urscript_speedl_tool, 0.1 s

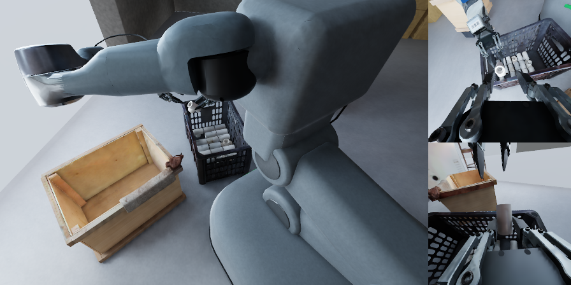R -94 657 811, -82 45 -35, -38 4 92, 34. L -148 577 771, 69 69 21, 8 22 -97, 48. Camera 906, 0 75 66, 100 1 0

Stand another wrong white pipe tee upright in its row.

speedl(in_tool([-0.060, -0.010, 0.013, -0.10, -0.66, 0.09]), a=5) # right
rq_move(200) # right
speedl(in_tool([0.066, 0.078, -0.029, 0.10, 0.47, -0.50]), a=5) # left
rq_move(136) # left
